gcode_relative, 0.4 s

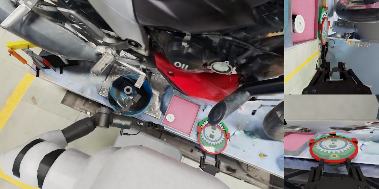R 206 -276 23, 99 17 0, 17 -99 0, 49. L 225 -3 110, 24 -95 -20, 7 -19 98, 18. Camera 106 39 904, 28 12 -95, 38 -92 0

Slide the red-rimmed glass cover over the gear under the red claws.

T1 G91 G1 X16.5 Y2.6 Z6.4 A0.0 B-0.1 C0.0 S49.3
T2 G91 G1 X0.0 Y0.0 Z0.0 A0.0 B0.0 C0.0 S19.2
